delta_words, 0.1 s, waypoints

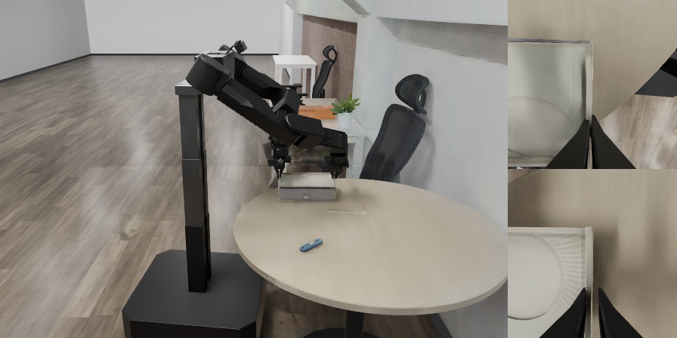R 355 710 1847, 1 93 36, 100 0 -4, 11. L 113 716 1855, 0 100 -2, -100 1 5, 2. Base. Camera 799, 0 34 94, 100 0 0

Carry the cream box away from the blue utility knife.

R tipaway 0 open 1 L left 3 down 4 tipaway 0 close 2 B500500500
